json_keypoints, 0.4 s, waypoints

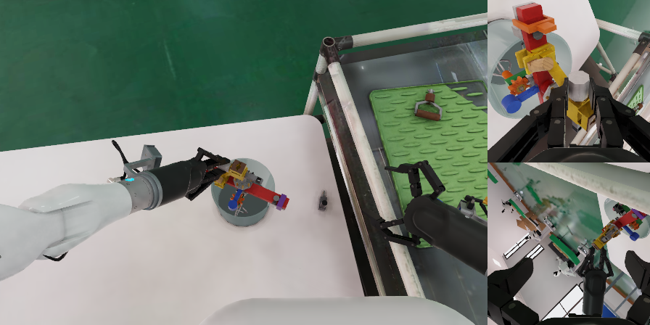R 493 -246 329, 65 63 -43, -67 20 -72, 96. L 583 49 216, 51 -52 -69, 65 -30 70, 22. Camera 235 -3 1037, 40 1 -92, 2 -100 0
{"right": {"points": [415.3, -321.8, 380.6, 531.7, -257.7, 370.7, 454.2, -234.6, 287.6]}, "left": {"points": [521.8, 111.4, 298.5, 596.0, 43.0, 230.3, 569.0, 55.6, 201.1]}}

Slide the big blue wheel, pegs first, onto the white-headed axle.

{"right": {"points": [398.0, -406.3, 383.6, 522.0, -371.8, 348.7, 436.3, -313.1, 296.1]}, "left": {"points": [521.9, 111.5, 298.6, 589.1, 46.4, 222.8, 576.2, 52.5, 208.8]}}
